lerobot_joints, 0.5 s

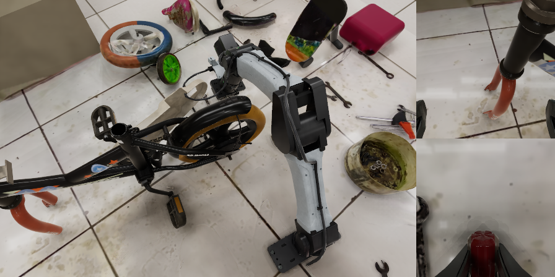R joints -4 137 114 -53 -6 -3, 521 -241 16, 24 8 -97, 0 -100 -8, 20. L joints 52 69 76 -52 41 34, 276 389 304, 84 0 -54, 0 -100 0, 98. Camera 112 17 702, 37 -19 -91, -45 -89 0
{"right_j1.pos": -3.9, "right_j2.pos": 137.5, "right_j3.pos": 114.0, "right_j4.pos": -52.7, "right_j5.pos": -5.7, "right_j6.pos": -2.6, "right_grip.pos": 21, "left_j1.pos": 51.6, "left_j2.pos": 69.4, "left_j3.pos": 75.8, "left_j4.pos": -52.5, "left_j5.pos": 41.2, "left_j6.pos": 34.0, "left_grip.pos": 100}

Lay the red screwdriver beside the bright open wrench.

{"right_j1.pos": -4.0, "right_j2.pos": 137.6, "right_j3.pos": 114.3, "right_j4.pos": -53.1, "right_j5.pos": -5.9, "right_j6.pos": -2.7, "right_grip.pos": 38, "left_j1.pos": 51.6, "left_j2.pos": 69.4, "left_j3.pos": 75.8, "left_j4.pos": -52.5, "left_j5.pos": 41.2, "left_j6.pos": 34.0, "left_grip.pos": 100}
